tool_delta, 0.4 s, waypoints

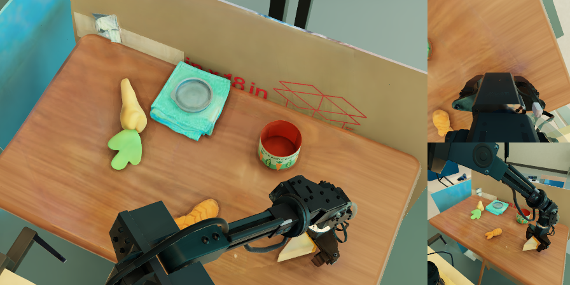R 136 820 253, 1 100 1, 56 0 -83, 50. Camera 847, 0 90 45, 100 0 0

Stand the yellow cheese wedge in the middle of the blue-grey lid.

R500499502500500500450
